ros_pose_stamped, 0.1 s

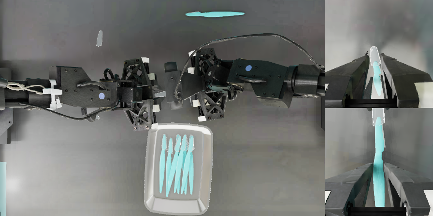R 44 -58 47, -6 37 -93, 99 16 0, 9. L 31 17 48, 6 -41 -91, 99 15 0, 12. Camera -12 -9 870, 1 2 -100, 1 -100 -2
right_pose: {position: {x: 0.0440, y: -0.0578, z: 0.0471}, orientation: {x: -0.638, y: -0.746, z: -0.125, w: 0.148}}
right_gripper: {position: 0.0089}
left_pose: {position: {x: 0.0314, y: 0.0168, z: 0.0475}, orientation: {x: 0.637, y: 0.742, z: -0.138, w: 0.158}}
left_gripper: {position: 0.0122}

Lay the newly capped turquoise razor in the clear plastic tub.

right_pose: {position: {x: 0.0419, y: -0.0464, z: 0.0493}, orientation: {x: -0.640, y: -0.749, z: -0.111, w: 0.131}}
right_gripper: {position: 0.0000}
left_pose: {position: {x: 0.0315, y: 0.0168, z: 0.0477}, orientation: {x: 0.637, y: 0.742, z: -0.137, w: 0.157}}
left_gripper: {position: 0.0000}
